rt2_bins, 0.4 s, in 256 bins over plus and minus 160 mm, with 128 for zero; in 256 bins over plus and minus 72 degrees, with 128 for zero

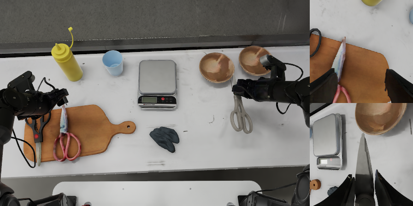R 335 -256 162, 40 50 -77, -3 -83 -56, 23. L 298 312 148, 38 -13 -92, 36 -89 28, 58. Camera -3 -4 863, 39 1 -92, -1 -100 -1

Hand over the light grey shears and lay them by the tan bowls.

0 120 97 113 115 126 128 255 117 162 122 139 132 120 101
